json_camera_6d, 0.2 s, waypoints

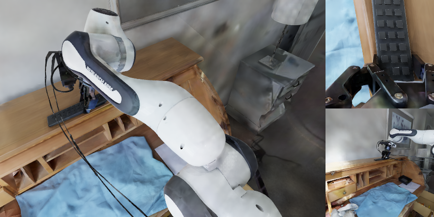R -283 -11 754, -37 72 58, -45 -69 57, 55. Camera 1171, 0 -68 -74
{"arm": {"position": [-0.283, -0.011, 0.754], "rotation": [-0.812, 0.051, -0.582, -0.449, -0.692, 0.566], "gripper": 0.055}}

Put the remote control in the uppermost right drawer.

{"arm": {"position": [-0.287, -0.010, 0.754], "rotation": [-0.804, 0.024, -0.594, -0.441, -0.693, 0.570], "gripper": 0.015}}
